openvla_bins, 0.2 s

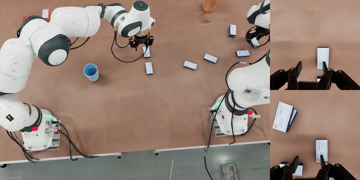R 724 -309 1302, 3 35 94, 98 -20 4, 58. L 38 -252 1287, 4 37 93, 99 -12 1, 58. Camera 1184, -1 -34 -94

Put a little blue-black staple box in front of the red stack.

136 127 132 128 128 128 166 136 131 131 128 129 128 165
